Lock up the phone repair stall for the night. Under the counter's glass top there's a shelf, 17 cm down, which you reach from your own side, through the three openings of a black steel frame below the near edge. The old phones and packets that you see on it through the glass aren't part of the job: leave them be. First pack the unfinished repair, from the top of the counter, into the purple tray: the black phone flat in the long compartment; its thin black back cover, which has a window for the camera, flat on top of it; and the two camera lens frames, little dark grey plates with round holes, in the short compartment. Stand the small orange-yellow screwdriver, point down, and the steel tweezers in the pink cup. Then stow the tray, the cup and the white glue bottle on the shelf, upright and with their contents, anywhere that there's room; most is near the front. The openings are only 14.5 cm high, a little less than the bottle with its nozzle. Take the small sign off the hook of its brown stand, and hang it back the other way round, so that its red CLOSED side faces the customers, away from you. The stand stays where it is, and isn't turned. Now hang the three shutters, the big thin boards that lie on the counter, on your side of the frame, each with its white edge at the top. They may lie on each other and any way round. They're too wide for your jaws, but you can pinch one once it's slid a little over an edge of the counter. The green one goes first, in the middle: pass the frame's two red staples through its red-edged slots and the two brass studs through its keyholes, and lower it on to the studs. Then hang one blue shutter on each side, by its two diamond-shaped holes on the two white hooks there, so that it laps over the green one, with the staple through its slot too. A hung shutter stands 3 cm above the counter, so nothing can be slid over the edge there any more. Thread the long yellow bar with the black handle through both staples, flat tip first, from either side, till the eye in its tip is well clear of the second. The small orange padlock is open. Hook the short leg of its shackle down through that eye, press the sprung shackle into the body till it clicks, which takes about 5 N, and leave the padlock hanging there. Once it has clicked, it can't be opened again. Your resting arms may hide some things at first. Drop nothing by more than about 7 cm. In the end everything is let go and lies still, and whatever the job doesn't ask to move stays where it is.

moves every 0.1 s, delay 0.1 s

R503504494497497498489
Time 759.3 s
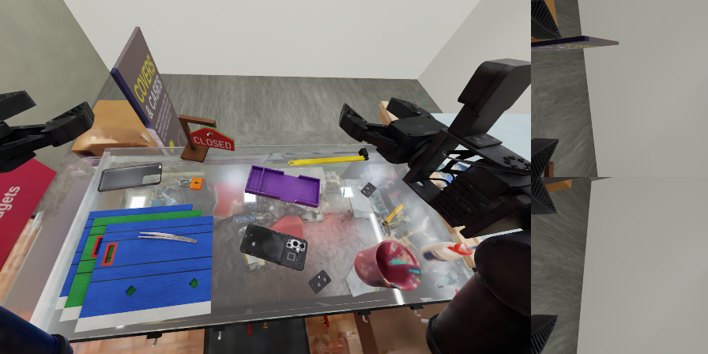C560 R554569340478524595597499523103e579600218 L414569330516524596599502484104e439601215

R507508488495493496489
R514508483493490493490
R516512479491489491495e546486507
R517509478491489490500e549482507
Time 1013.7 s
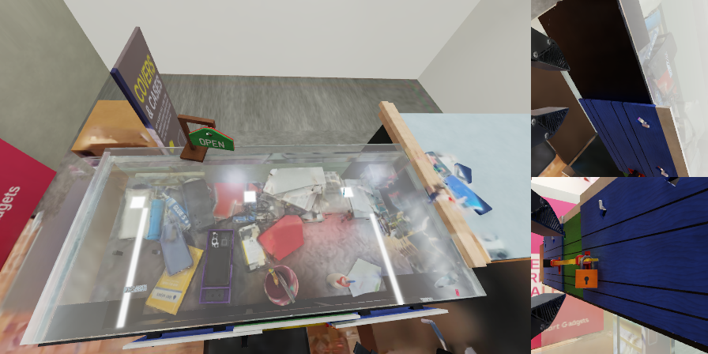C560 R566652221419500559500600500066e617566180 L427642212542557570586500448043e413533144

hold
hold
hold
hold
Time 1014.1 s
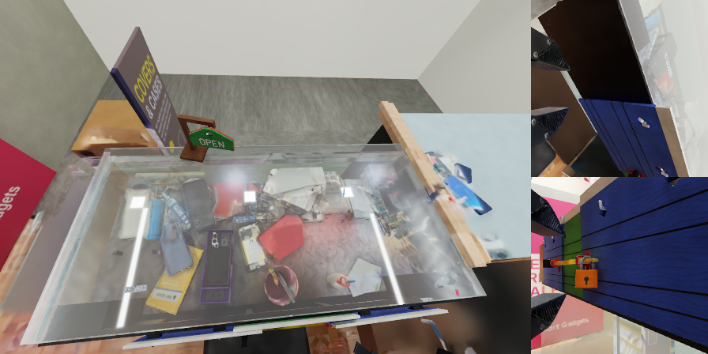C560 R566652221419500559500600500066e617566180 L427642212542557570586500448043e413533144

hold
hold
hold
hold
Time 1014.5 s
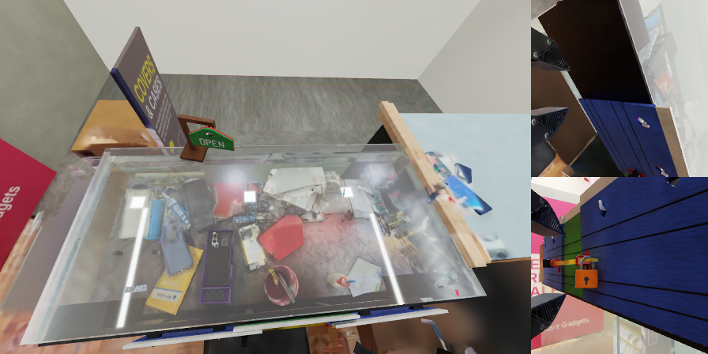C560 R566652221419500559500600500066e617566180 L427642212542557570586500448043e413533144

done
